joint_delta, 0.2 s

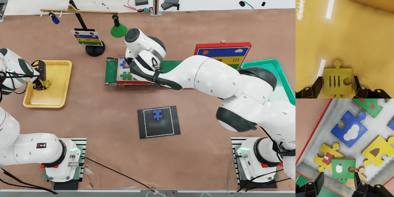R joints 68 50 -21 -69 3 111 -71, 467 34 125, 11 -20 -97, 84 55 -2, 61. L joints 5 20 18 -142 -18 160 116, 424 733 15, 0 0 -100, -97 -23 0, 62. Camera -39 29 1042, 32 3 -95, -1 -100 -3

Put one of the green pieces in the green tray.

R496506503492505531495501 L499497501499502499500499
